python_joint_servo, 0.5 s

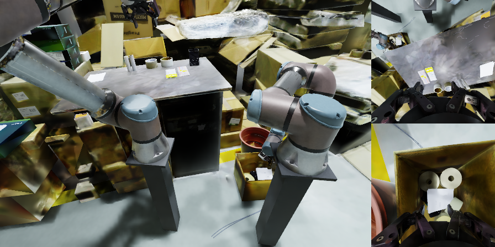R joints 61 2 113 -207 -90 -124, 384 -343 197, 3 0 -100, -99 -10 -3, 68. L joints 73 -126 112 -102 -82 -14, 370 341 1080, 46 0 -89, 2 100 0, 88. Camera -475 19 1159, 79 17 -58, 16 -98 -8
right.servo_j([1.060, 0.038, 1.970, -3.607, -1.564, -2.170])
right.gripper.move(0.068)
left.servo_j([1.267, -2.201, 1.952, -1.772, -1.433, -0.248])
left.gripper.move(0.088)

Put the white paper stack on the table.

right.servo_j([1.057, 0.135, 1.866, -3.611, -1.555, -2.200])
